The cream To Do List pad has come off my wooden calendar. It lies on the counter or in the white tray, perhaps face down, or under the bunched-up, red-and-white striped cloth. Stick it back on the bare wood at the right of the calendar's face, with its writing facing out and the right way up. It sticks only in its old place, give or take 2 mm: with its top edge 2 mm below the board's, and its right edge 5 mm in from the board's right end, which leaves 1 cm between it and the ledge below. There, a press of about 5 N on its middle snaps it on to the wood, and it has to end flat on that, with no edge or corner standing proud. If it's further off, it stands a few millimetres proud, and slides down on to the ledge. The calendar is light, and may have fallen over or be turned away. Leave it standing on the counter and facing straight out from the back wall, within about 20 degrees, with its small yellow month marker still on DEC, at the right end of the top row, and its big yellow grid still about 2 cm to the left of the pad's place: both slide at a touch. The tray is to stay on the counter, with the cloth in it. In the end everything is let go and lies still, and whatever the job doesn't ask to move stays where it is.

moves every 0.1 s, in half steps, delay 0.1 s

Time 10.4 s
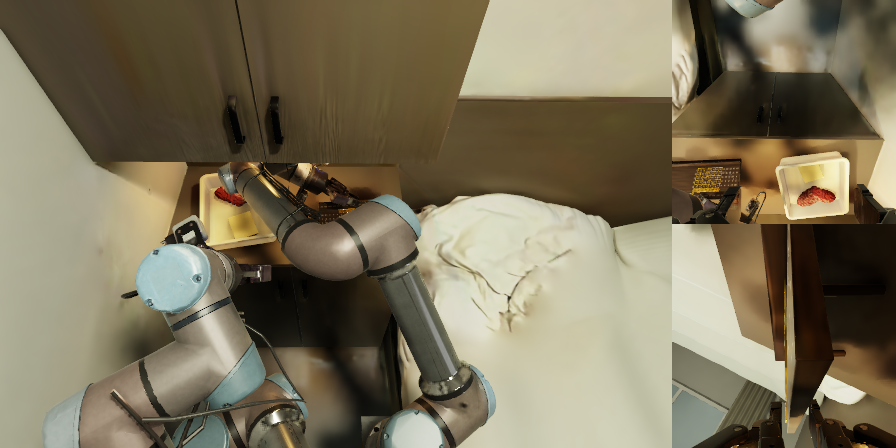C555 R519744440587547482495543590031 L450670339498588548400499498088

R475454518502500502540
R470472509520498513537
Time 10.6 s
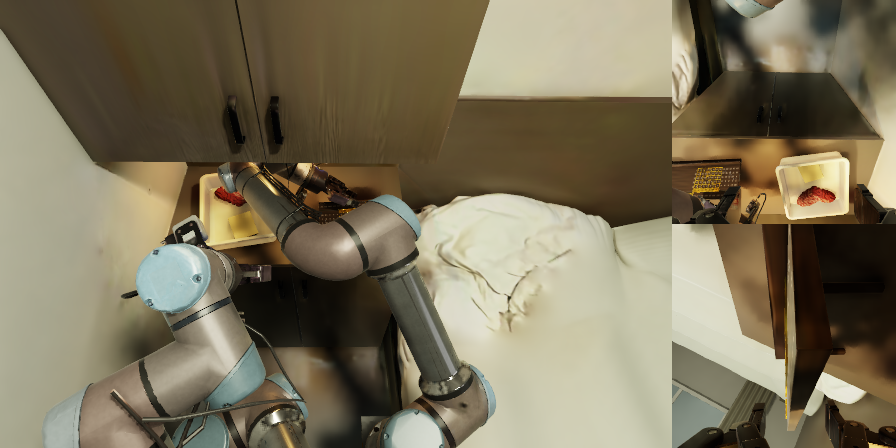C555 R518743440587547482495543590052 L450670339498588548400499498088

R470492499536494526536
R471514489554494543524
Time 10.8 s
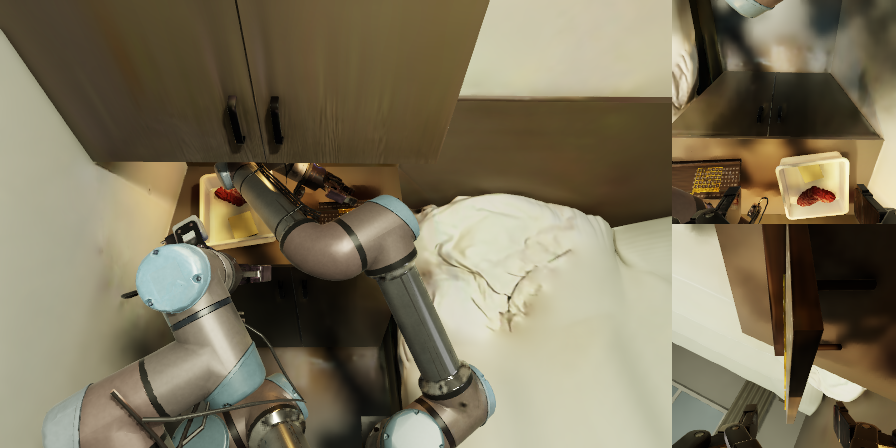C555 R516741441586549484494541591071 L450670339498588548400499498088

R475524482566492553510
R477530482571496564500 L496510510
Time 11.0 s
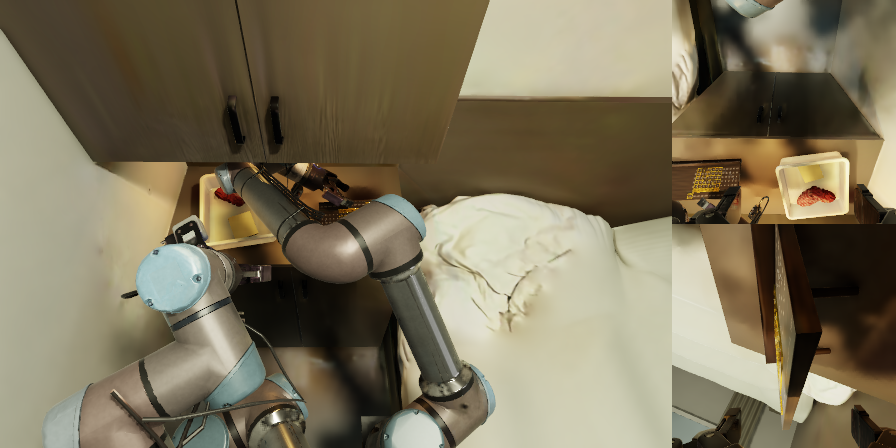C555 R515742441582557490490531594088 L450670339498588548400499498088

R478530484574496569500 L493518517498498500500
R480524489571500574500 L484544538496496497500
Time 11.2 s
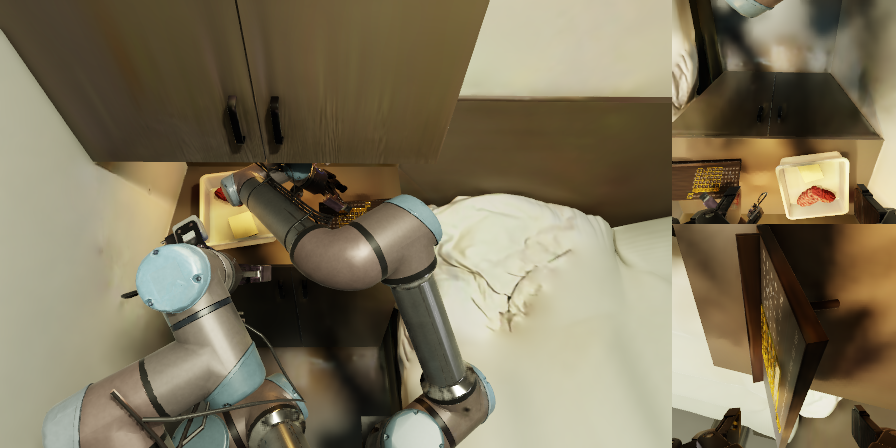C555 R513744440574567500486515598088 L450670340498588548400499498088

R479518491571502576500 L477566557492494497500
R481510493566504580500 L467596580491492494500
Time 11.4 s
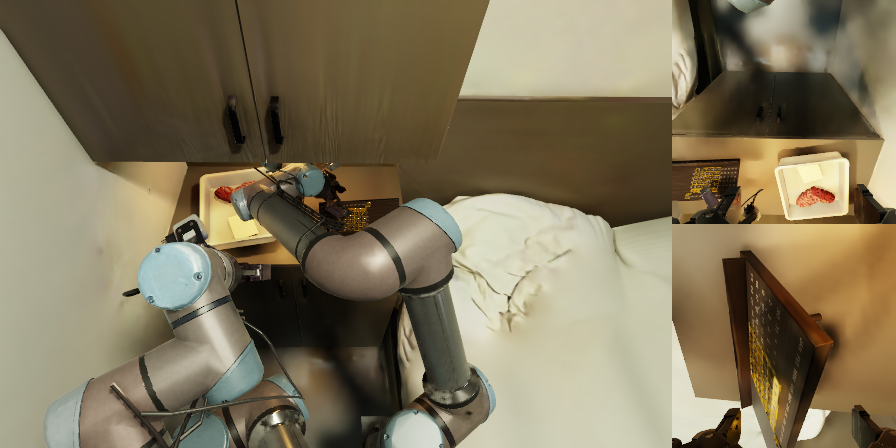C555 R512746439563577511484498599088 L449672341498588548400500497088

R481502495563504583500 L462620599489490494500
R479494494559504585500 L460640611489488494500
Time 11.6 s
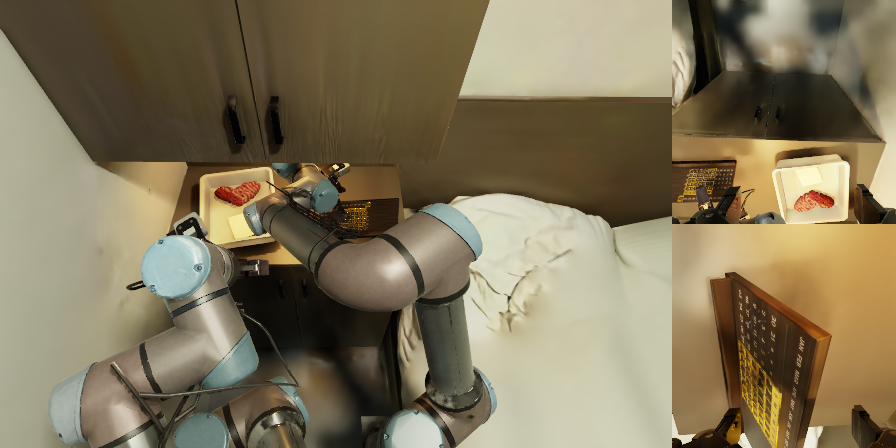C555 R511748439550584522487482597088 L447677346498589546400501495088

R479488493557506586500 L459652617489486494500
R478482488554506590500 L460660619489486494500
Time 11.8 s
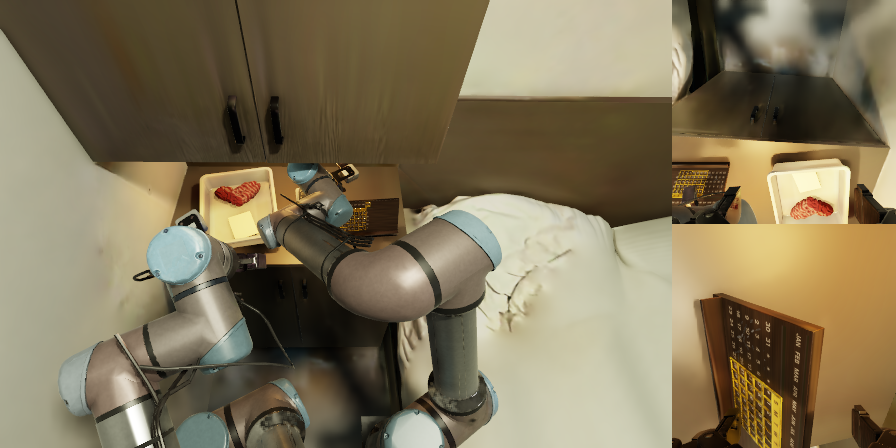C555 R509748439535588533492468594088 L445685352499590544400502493088

R476476484552506592500 L462664619489486494500
R476470476550506593500 L464666620489486494500
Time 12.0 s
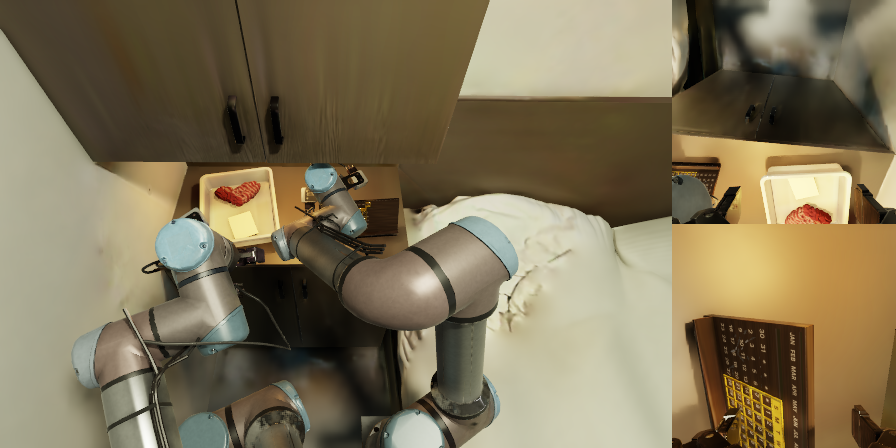C555 R508748438519589542501457590088 L442694360498591542401503490088

R477466470546506593500 L464666622488486496500
R476460462543506594500 L466666624488486496500
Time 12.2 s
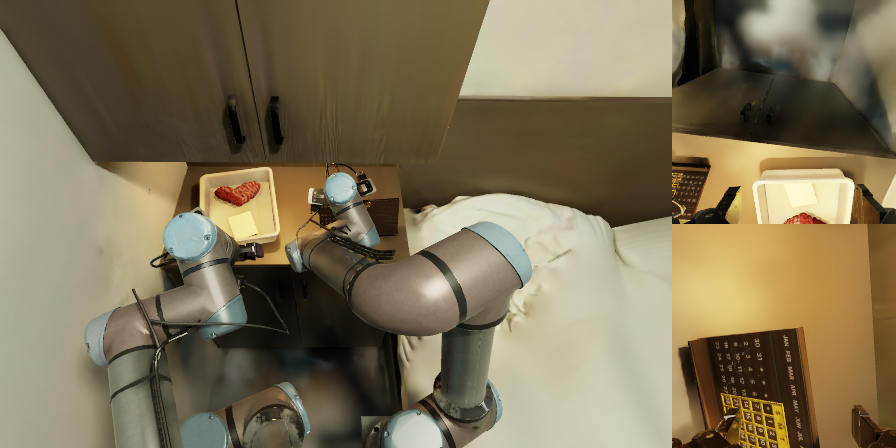C555 R506747437503586551511449585088 L440704367498592540401504487088

R475456455541506596500 L466664624488484496500
R473454445539504599500 L465660628487484496500
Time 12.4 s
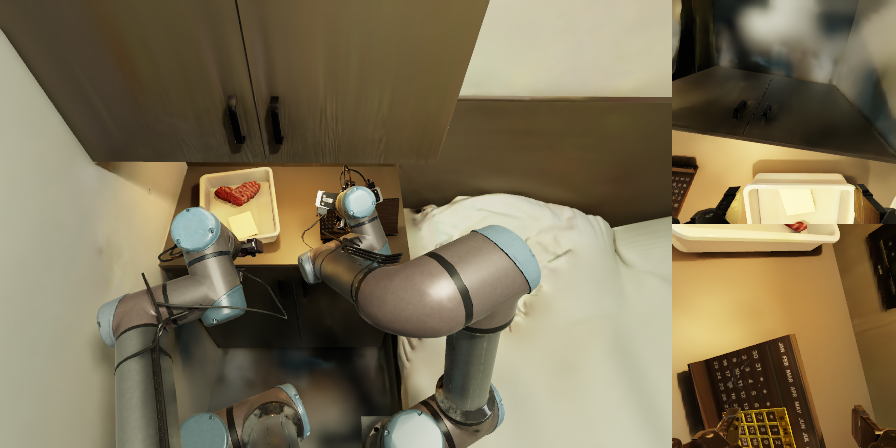C555 R505745436487580559523444580088 L438714375498593538401504484088

R472454437537504599500 L465656630487484496500
R473452429534504601500 L464650636485484495500
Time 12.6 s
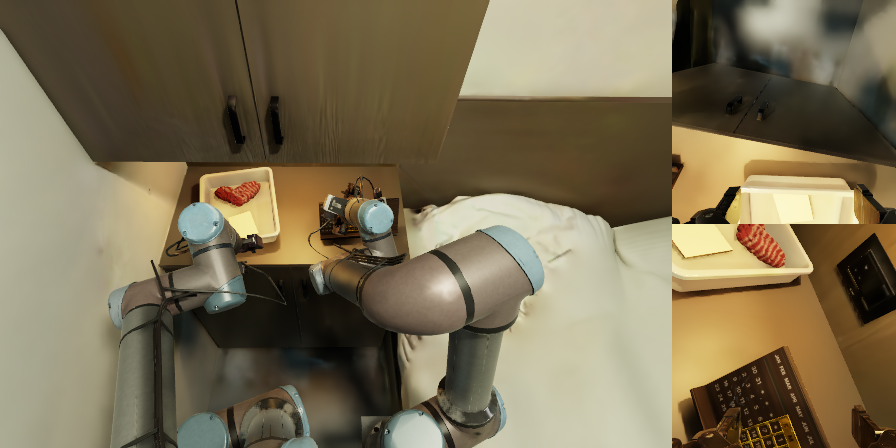C555 R503742433472570566536444575088 L435723382498594535402505480088

R474452423532504600500 L463642642484484497500
R476454421527502594500 L462632648482484497500
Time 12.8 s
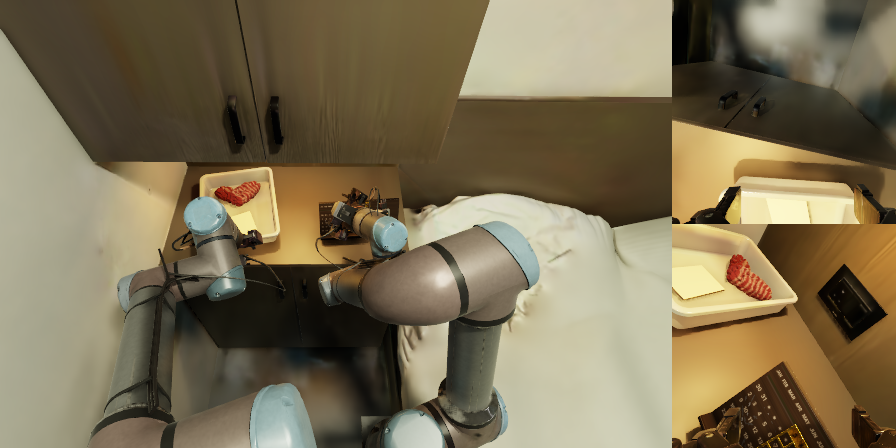C555 R501740429459558571548447570088 L433732391497595532403505477088

R478458423524502587500 L463624652480484497500
R483464432519502572500 L462610658476484496500
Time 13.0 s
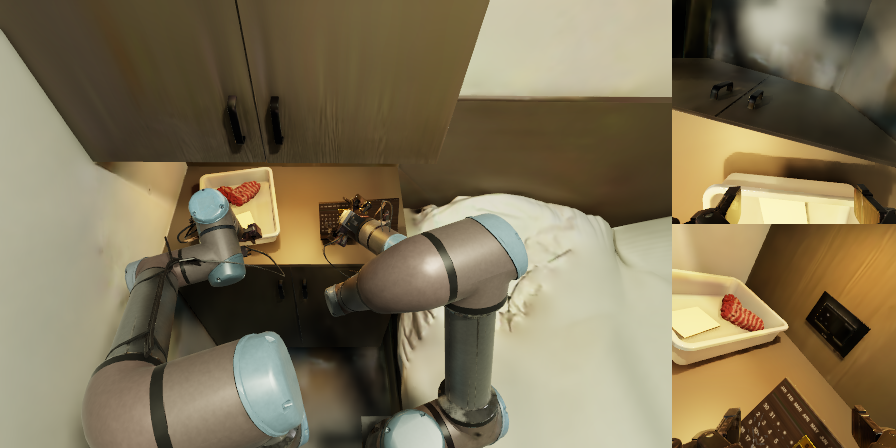C555 R500737425450543575559454566088 L431740399497596528404505474088

R485472443517502559500 L463600662474484496500
R489478454513500547500 L465586663472486495500
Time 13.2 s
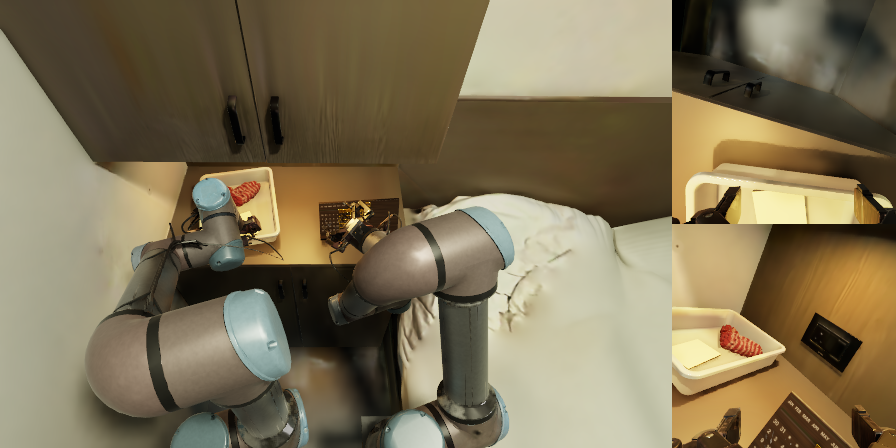C555 R498735421444531577566461564088 L429747409497597524405504470088

R490482464510500538500 L468574661470486495500
R492488474506500525500 L472558649470486495500
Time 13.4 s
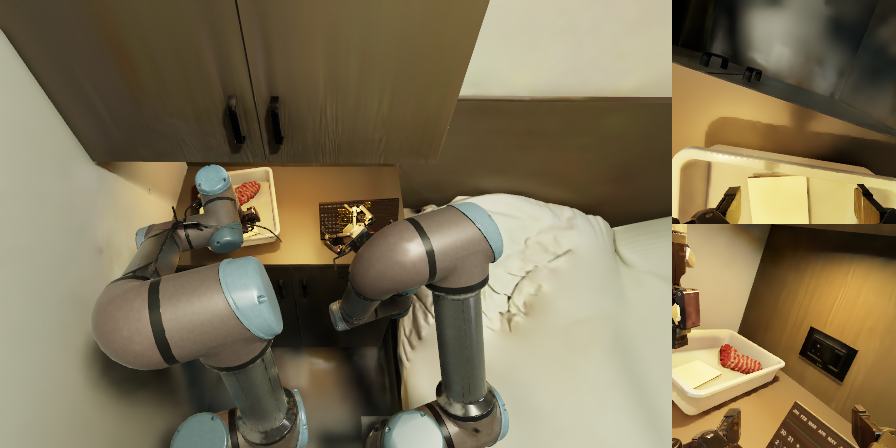C555 R498733418442523578570466563088 L426752419497598518406504467088

R495492483503500517500 L476544638470488495500
R495496491501500508500 L481532614474490496500
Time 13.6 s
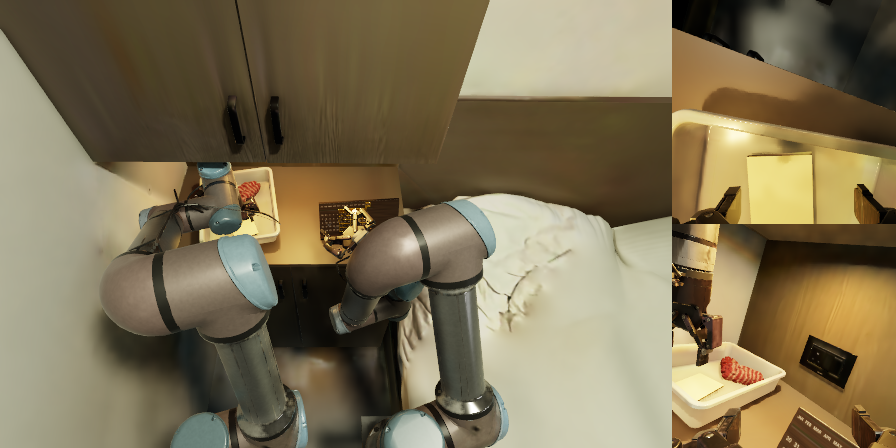C555 R497732416440518578572470562088 L424755428498599512407502464088

R497498495 L487522593478492496500
L490516571484494497500
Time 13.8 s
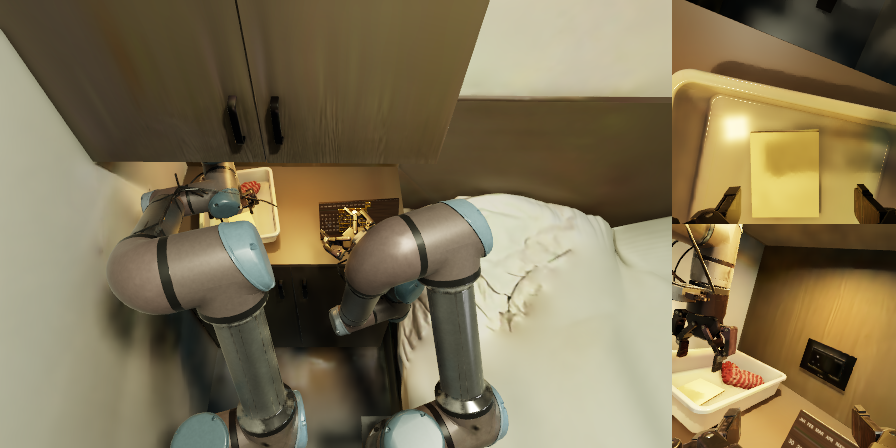C555 R497732416440516578573471562088 L423757436499600507408501462088

L493512558486496498500
L496508538490496498500
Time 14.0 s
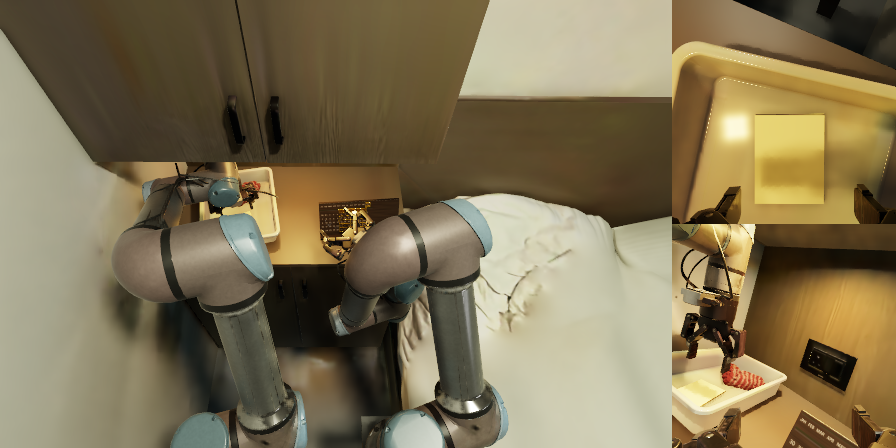C555 R497732415440516578573472562088 L422758440499600503408500460088

L498506524494498499500
L498504512
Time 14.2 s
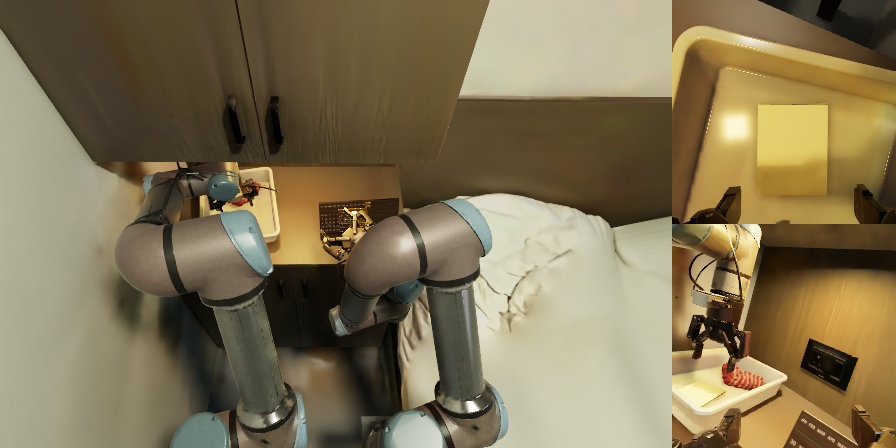C555 R497732415440516578573472562088 L422759443500600501408500460088

L499504506
L500504502
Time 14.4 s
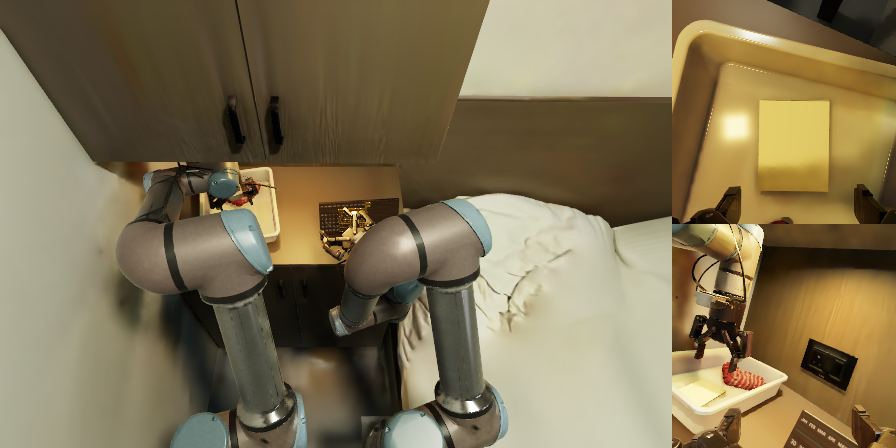C555 R497732415440516578573472562088 L422759444500600500409500459088

hold
hold
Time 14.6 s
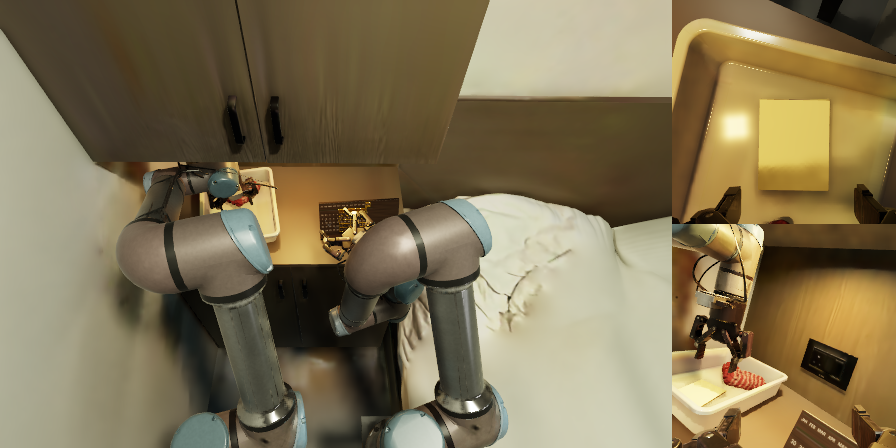C555 R497732415440516578573472562088 L422759444500600500409500459088

hold
hold
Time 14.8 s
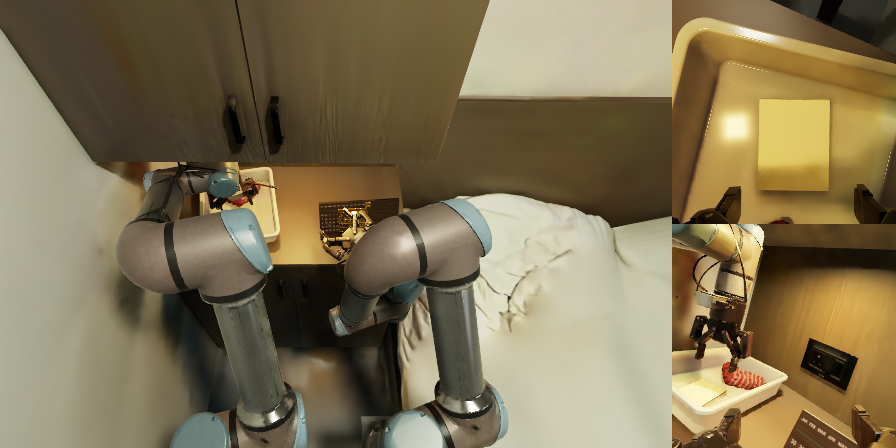C555 R497732415440516578573472562088 L422759444500600500409500459088

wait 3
L500512500
L500524500
L500550498500502500500
L498572498500504500500
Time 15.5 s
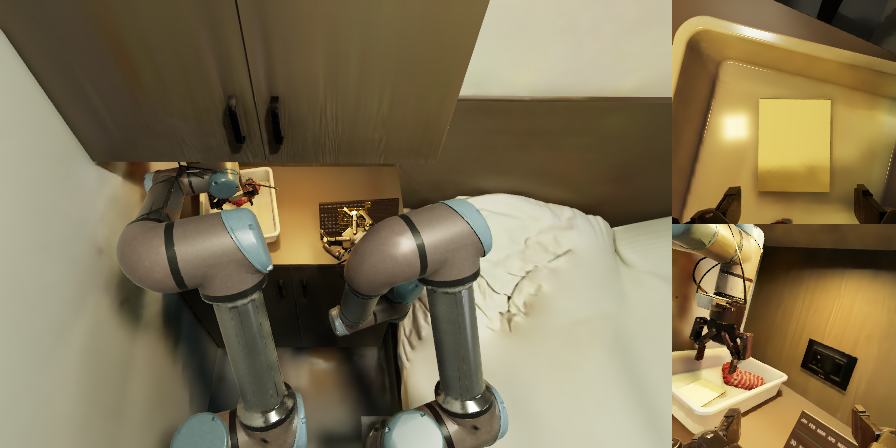C555 R497732415440516578573472562088 L422760444500600500409500459088

L498578498
L498576498
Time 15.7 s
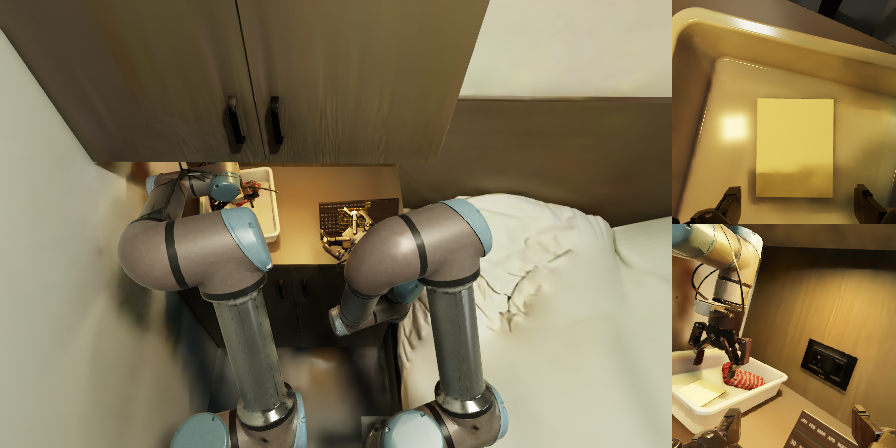C555 R497732415440516578573472562088 L422764444500600500408500460088

L498564498
L498552498
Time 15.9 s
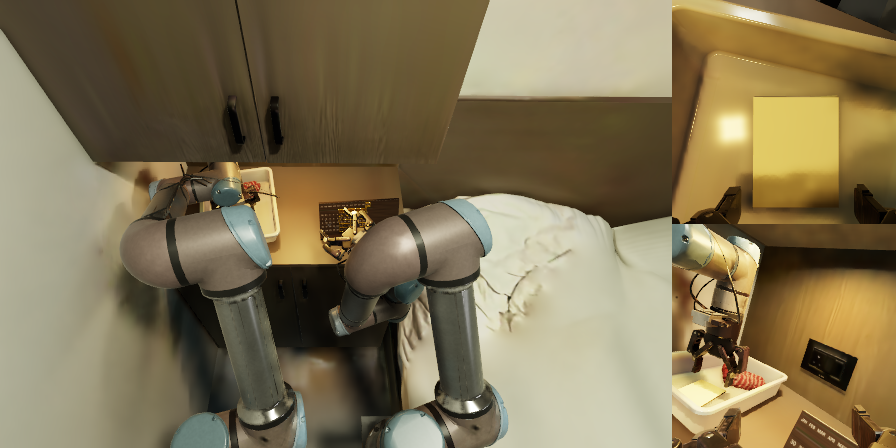C555 R497732415440516578573472562088 L422769444500600500408500461088

L498536498
L498522500
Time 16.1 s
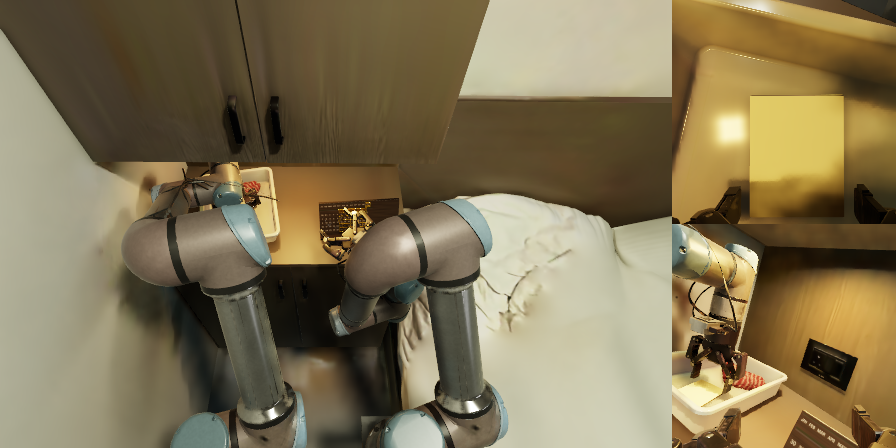C555 R497732415440516578573472562088 L422772444500600500408500461088

L498512500
L498506500
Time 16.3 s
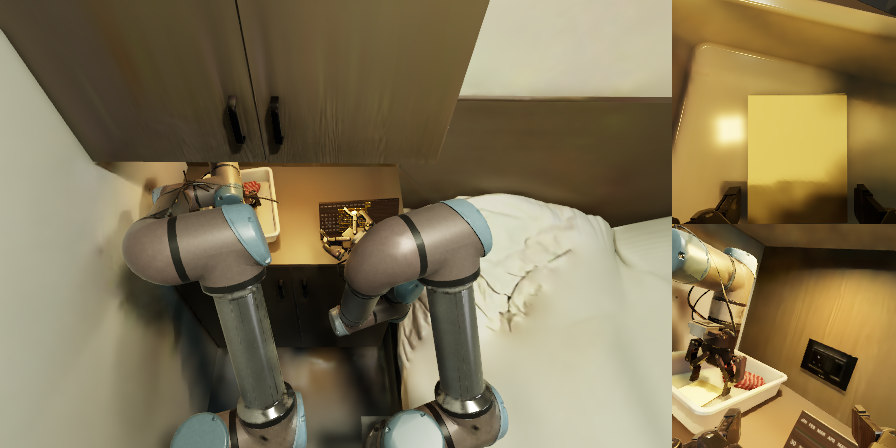C555 R497732415440516578573472562088 L422774444500600500408500461088

hold
L498502500500500500460
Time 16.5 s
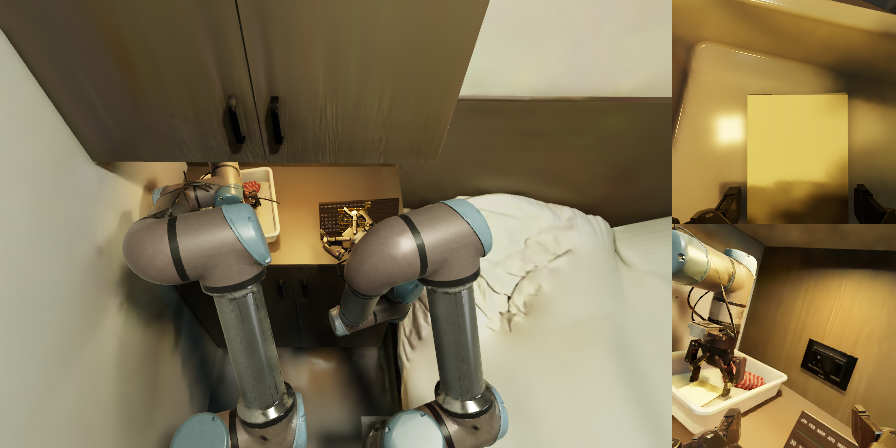C555 R497732415440516578573472562088 L422774444500600500408500461088

L498502500500500500460
L498502500500500500460
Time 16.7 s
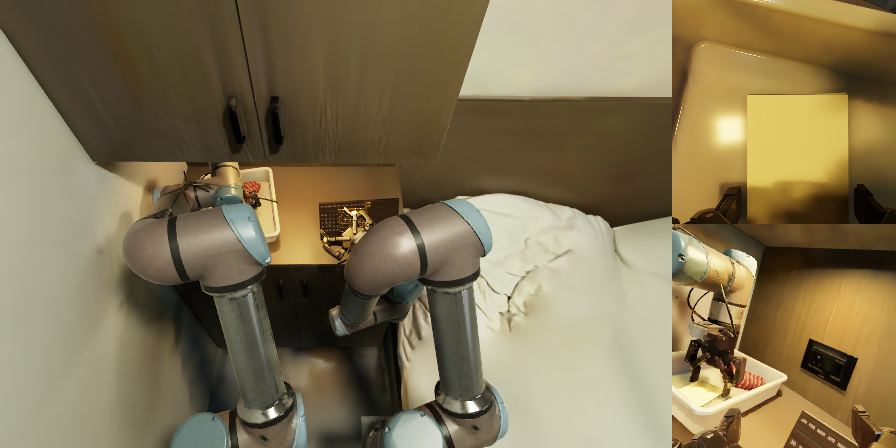C555 R497732415440516578573472562088 L422774444500600500408500461088

hold
L500500500500500500460
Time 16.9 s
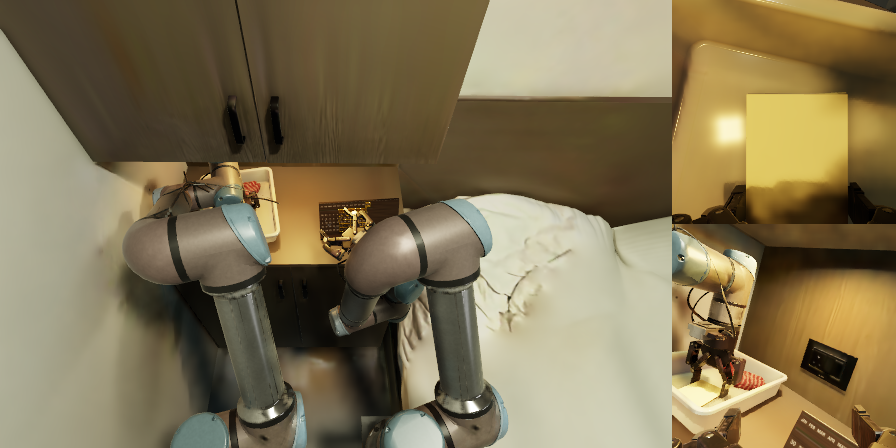C555 R497732415440516578573472562088 L422774444500600500408500461079

L500500500500500500460
L500500500500500500460
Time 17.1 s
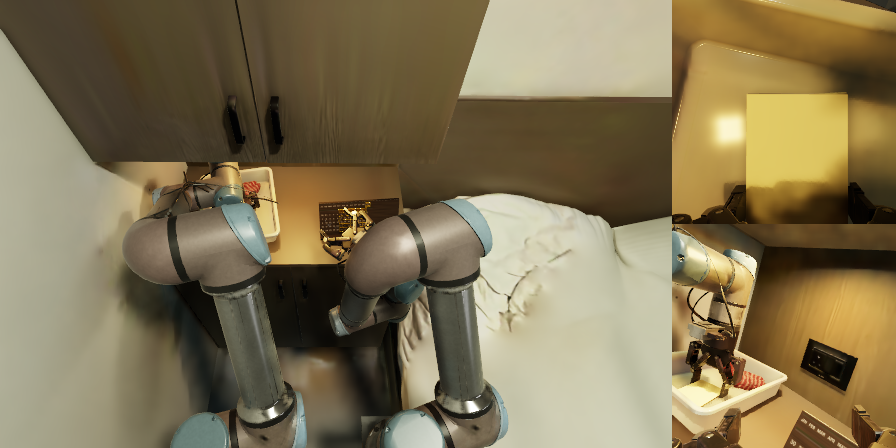C555 R497732415440516578573472562088 L422774444500600500408500461079

R500500498502500502500 L500488500
R501498496 L500476500
R499498494503500509500 L506448503499498494490
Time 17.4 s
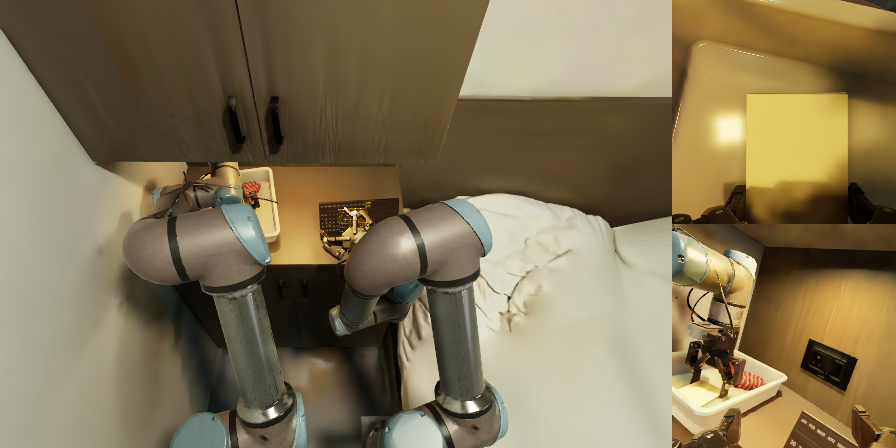C555 R497732415440516578573472562088 L422774444500600500408500461079

R499496492504500511500 L509422508500496490490
R498494488505500517500 L535400510499488469490
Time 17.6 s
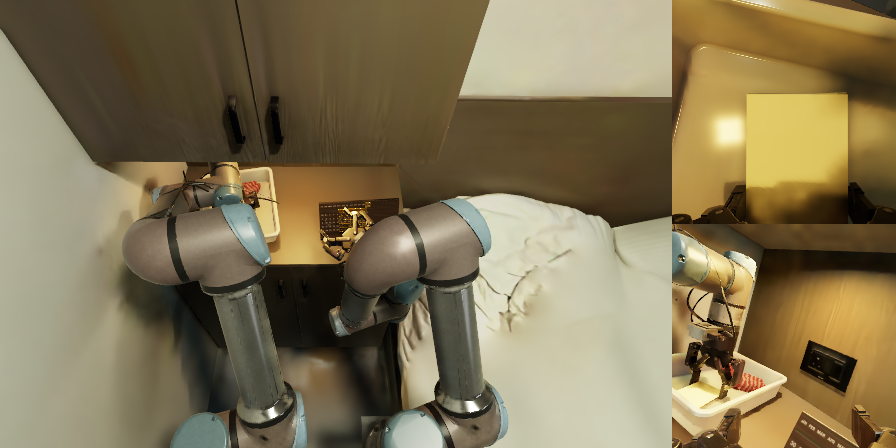C555 R497732415440515578573472562088 L422773444500600499408500461079

R497492483507500521500 L558390505496482451490
R497490479508500528500 L587392478490476438490
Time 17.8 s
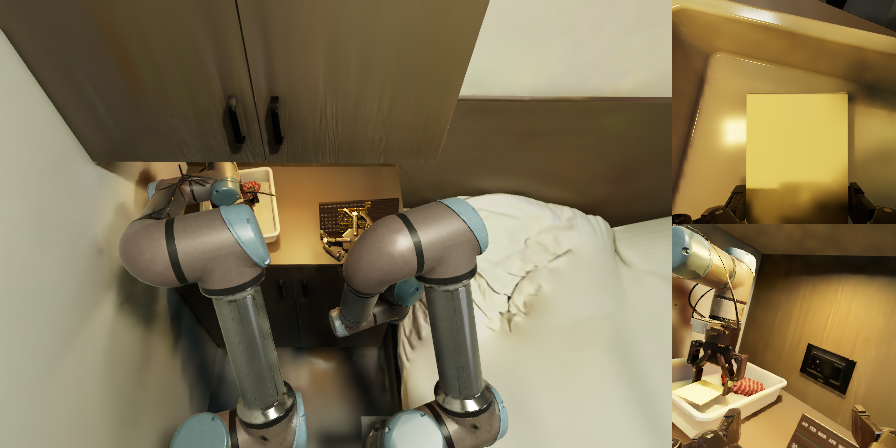C555 R497731414439512579574474562088 L423768444505600499409504459079

R496488475509502534500 L609396453485472429490
R494486473510502538500 L628408424477472429490
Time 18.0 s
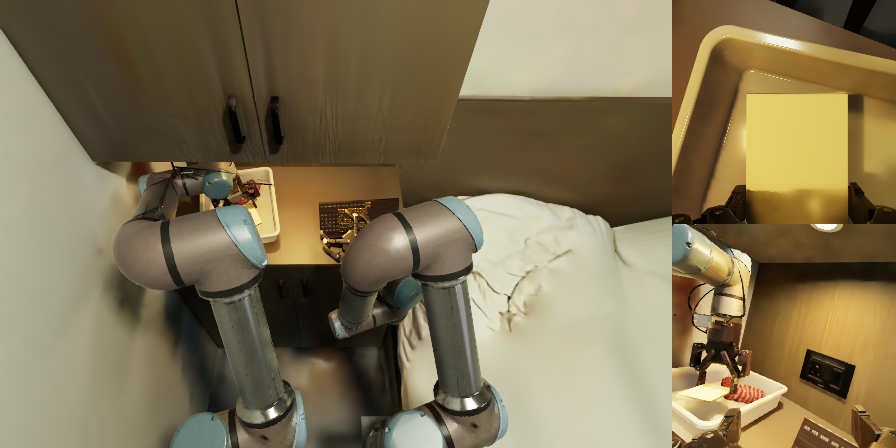C555 R497731413439507579576477561088 L428762443518598497412514455079

R495486471510502540500 L641420403473474431490
R495486471510502538500 L651434393464478433490
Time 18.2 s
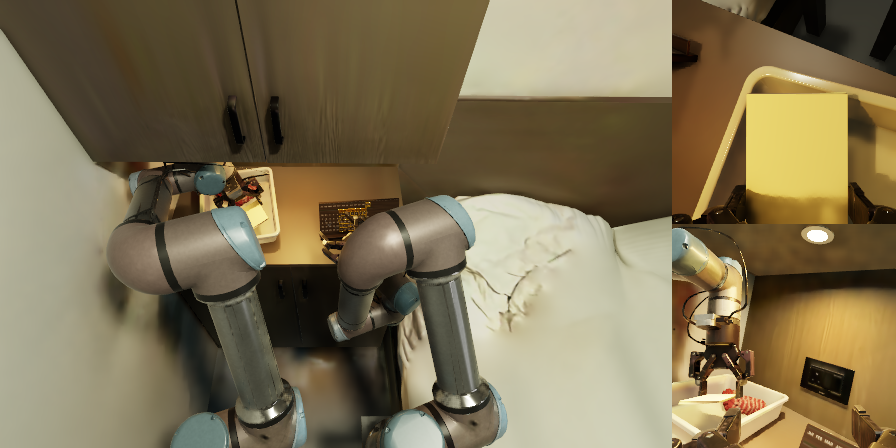C555 R497730412439501579578482560088 L435756439532594495418525449079

R497486471510500536500 L658442390458480434490
R496488475509500532500 L663450397452486435490
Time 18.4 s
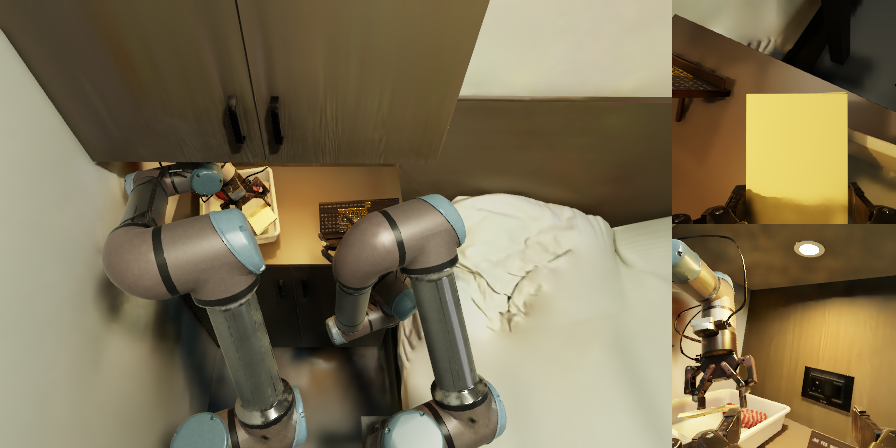C555 R496729410439494579579487560088 L444753433546588490424533443079

R498488477509500530500 L665454405447490439490
R497490479508500526500 L665456421441498442490
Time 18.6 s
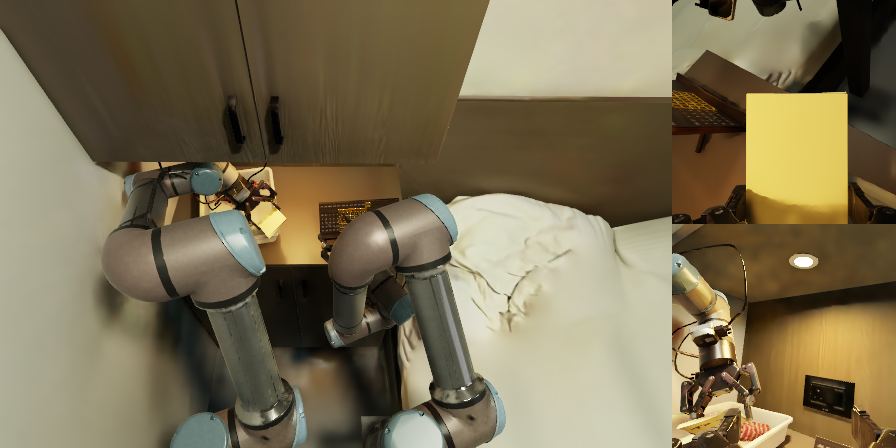C555 R496728408440488579580491559088 L453750426558580483431537437079

R499492482506502523500 L663458435436502443490
R498494486505502519500 L653456454431510450490
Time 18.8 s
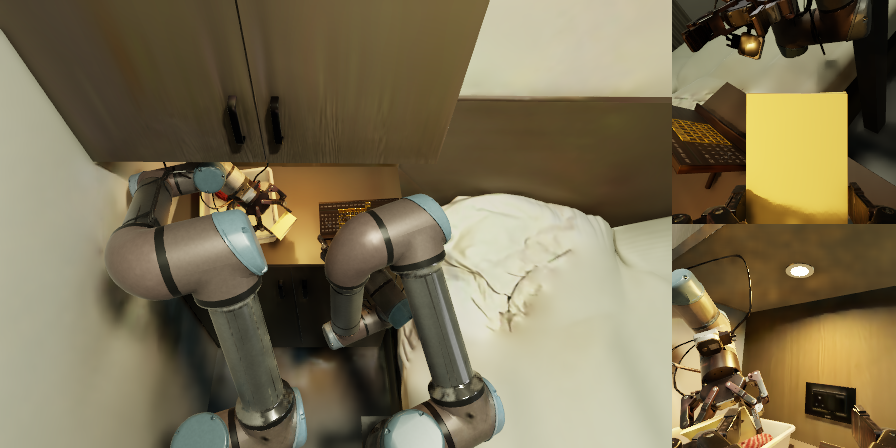C555 R496727407441483579580495559088 L463748421567569475436537432079

R498496489504502515500 L646454465428516456490
R497496491502500511500 L627450476426526468490
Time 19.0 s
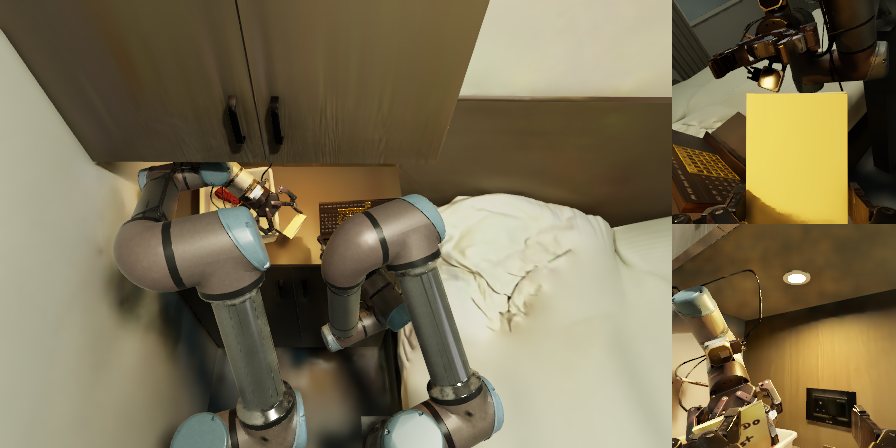C555 R496727406442480579581498559088 L473745417574557465439534428079

R499498494503500509500 L612446482427534478490
R499498496501500506500 L588446482433540491490
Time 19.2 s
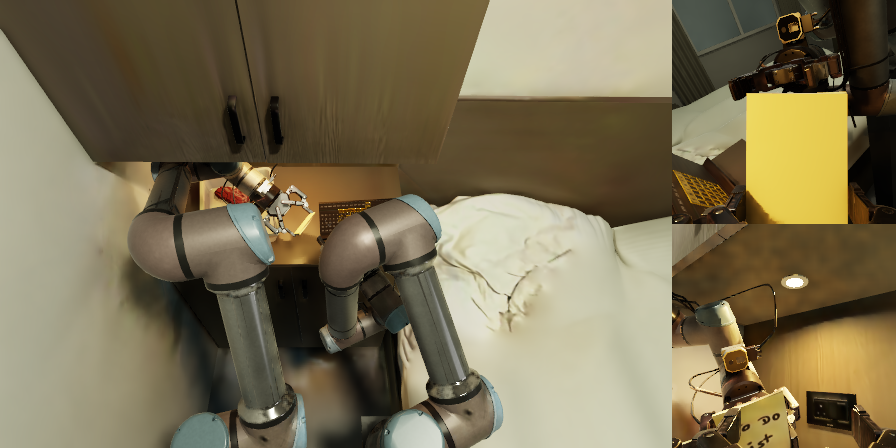C555 R496726406443478579581499559088 L481743416576545453438528426079

L566446480439542500490
L544452479452538508490
